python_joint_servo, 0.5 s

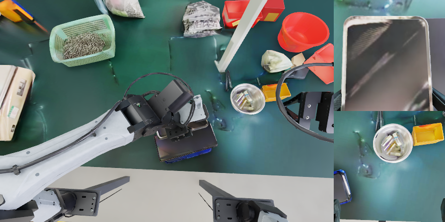R joints -12 78 98 -84 -7 -12, 278 -346 309, 47 3 -88, 4 -100 -1, 98. L joints -51 114 92 -39 11 18, 284 -93 118, 15 -49 -86, -95 -30 1, 74. Camera 152 -50 619, 32 4 -95, 4 -100 -2
right.servo_j([-0.205, 1.353, 1.715, -1.462, -0.124, -0.216])
right.gripper.move(0.098)
left.servo_j([-0.890, 1.995, 1.608, -0.686, 0.193, 0.321])
left.gripper.move(0.074)

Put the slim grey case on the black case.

left.servo_j([-0.897, 1.985, 1.599, -0.675, 0.195, 0.326])
left.gripper.move(0.058)
